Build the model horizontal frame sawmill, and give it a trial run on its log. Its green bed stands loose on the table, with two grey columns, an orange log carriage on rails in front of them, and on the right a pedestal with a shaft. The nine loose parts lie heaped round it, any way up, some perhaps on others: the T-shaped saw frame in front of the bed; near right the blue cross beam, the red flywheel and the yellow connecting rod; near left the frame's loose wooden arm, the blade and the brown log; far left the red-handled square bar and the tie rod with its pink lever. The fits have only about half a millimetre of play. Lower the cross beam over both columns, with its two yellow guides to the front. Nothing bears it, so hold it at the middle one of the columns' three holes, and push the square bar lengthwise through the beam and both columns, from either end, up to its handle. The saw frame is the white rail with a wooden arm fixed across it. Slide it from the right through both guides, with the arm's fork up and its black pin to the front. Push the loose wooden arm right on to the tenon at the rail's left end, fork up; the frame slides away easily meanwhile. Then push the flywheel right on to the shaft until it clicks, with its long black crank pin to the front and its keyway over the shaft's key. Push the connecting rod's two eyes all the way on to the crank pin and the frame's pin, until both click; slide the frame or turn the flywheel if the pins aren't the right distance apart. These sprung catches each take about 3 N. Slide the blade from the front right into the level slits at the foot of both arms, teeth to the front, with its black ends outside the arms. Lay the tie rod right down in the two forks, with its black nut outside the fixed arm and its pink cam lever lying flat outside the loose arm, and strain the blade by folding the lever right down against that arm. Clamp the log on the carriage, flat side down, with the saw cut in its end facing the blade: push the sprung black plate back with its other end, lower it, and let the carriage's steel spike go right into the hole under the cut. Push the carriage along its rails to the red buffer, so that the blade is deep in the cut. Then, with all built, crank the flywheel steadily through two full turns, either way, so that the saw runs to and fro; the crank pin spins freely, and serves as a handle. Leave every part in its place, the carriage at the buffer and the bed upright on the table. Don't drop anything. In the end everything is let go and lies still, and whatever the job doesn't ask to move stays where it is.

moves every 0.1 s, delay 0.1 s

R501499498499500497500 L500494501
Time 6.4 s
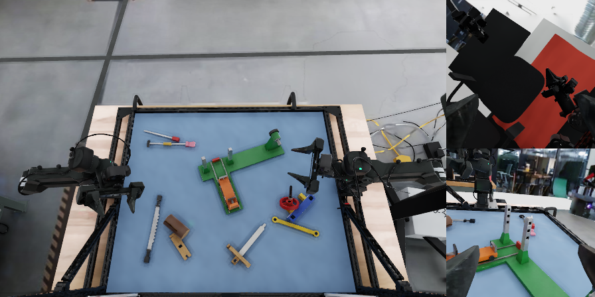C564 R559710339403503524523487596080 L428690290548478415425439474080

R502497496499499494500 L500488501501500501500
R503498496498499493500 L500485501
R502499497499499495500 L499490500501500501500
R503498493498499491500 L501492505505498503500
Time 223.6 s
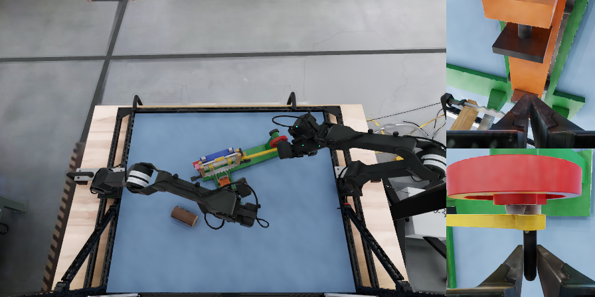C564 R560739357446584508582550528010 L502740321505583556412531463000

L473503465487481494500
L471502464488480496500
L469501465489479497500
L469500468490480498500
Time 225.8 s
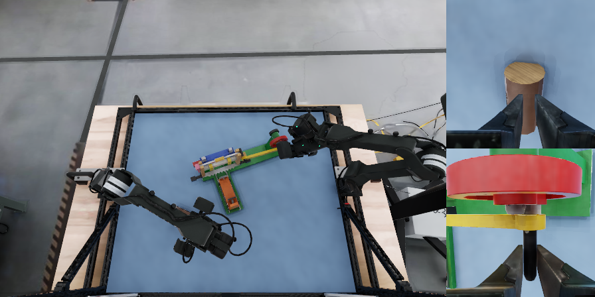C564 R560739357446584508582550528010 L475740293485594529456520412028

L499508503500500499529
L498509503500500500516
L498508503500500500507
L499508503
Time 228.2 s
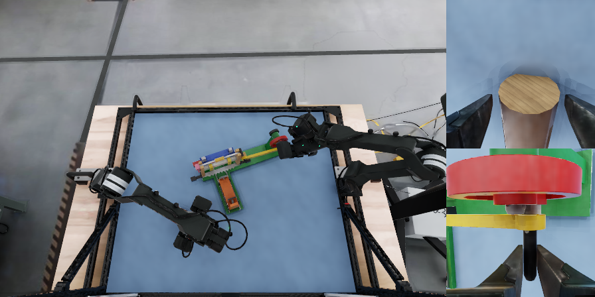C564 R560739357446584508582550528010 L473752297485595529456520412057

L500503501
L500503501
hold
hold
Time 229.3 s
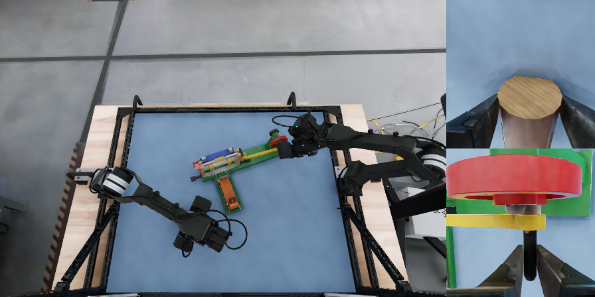C564 R560739357446584508582550528010 L472753297485595529456520412046

L501499500500500500460
L500500500500500500460
L500500499500501499460
hold
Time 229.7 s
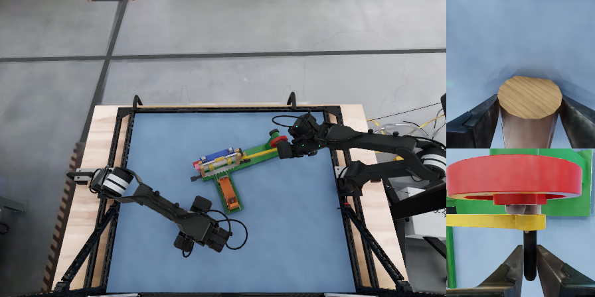C564 R560739357446584508582550528010 L473753297485595529456520412045

hold
L500499500
L501496500
L501491500
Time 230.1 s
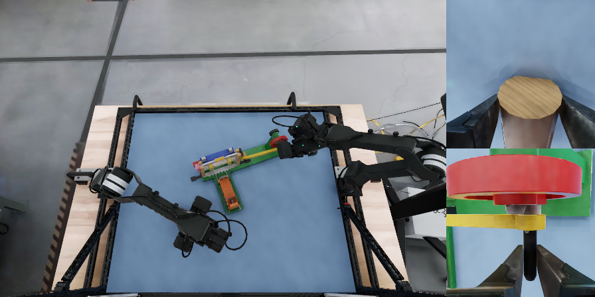C564 R560739357446584508582550528010 L473752297486595529456520413045

L500487500
L500484500
L501488500
L500488500
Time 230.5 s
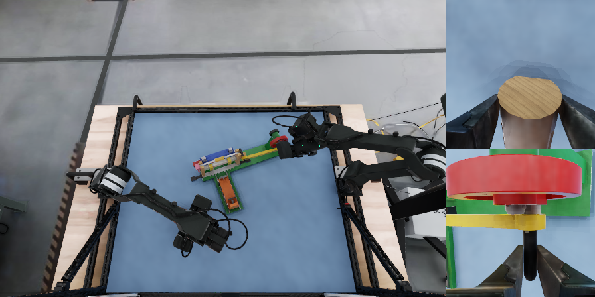C564 R560739357446584508582550528010 L473747297486595529456520413045

L500486500
L500484500
L500487500
L500493500
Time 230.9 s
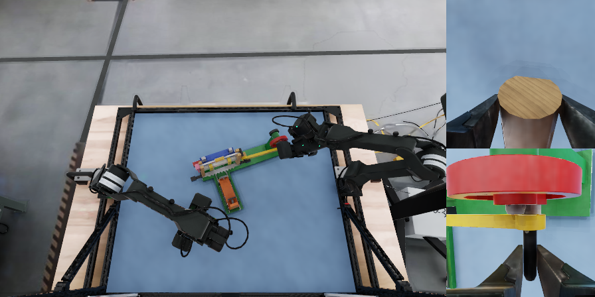C564 R560739357446584508582550528010 L473742297486595529456520413045

L500498500
hold
hold
L502499500
L507497502499504500490
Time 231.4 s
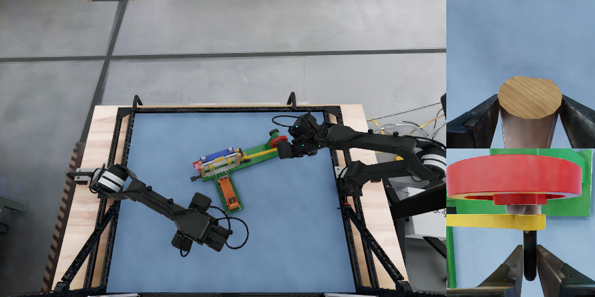C564 R560739357446584508582550528010 L473742297486595529456520413045

L515495505499508500490
L522492507498512499490
L528490510498515499490
L531487513499517499490
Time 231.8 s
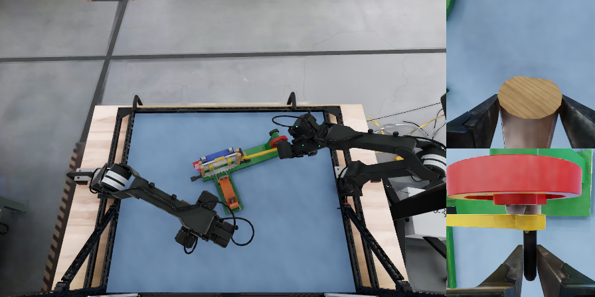C564 R560739357446584508582550528010 L481739299491596528443518419045

L533486516500519499490
L535485519500520499490
L534485521501521499490
L532484522502521499490
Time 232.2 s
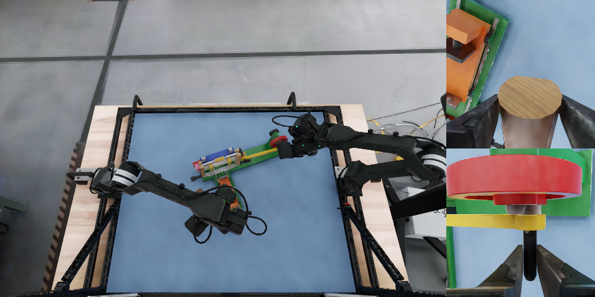C564 R560739357446584508582550528010 L494733307499596528424518438045

L529484523503520499490
L526485523503518500490
L522487521503516500490
L518489518503513500490
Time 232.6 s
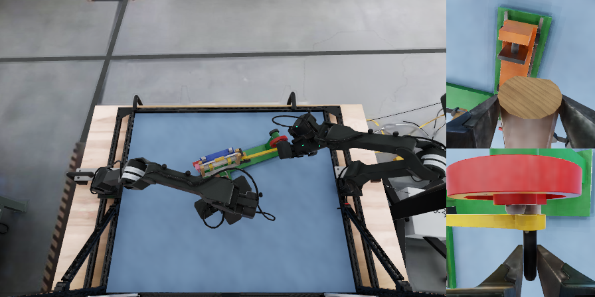C564 R560739357446584508582550528010 L504728315506595530411519458045

L513491514503510500490
L508495508502506500490
L503498503
hold
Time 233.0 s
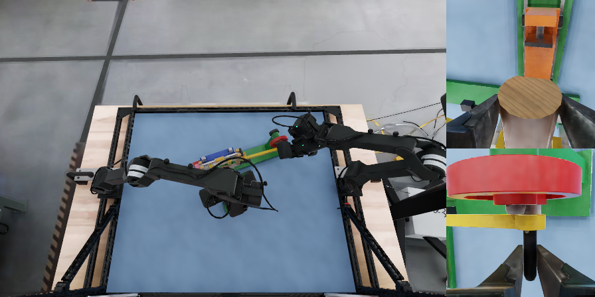C564 R560739357446584508582550528010 L508726320509595531407519469045

hold
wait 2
L500504501
L500507500
L500511499
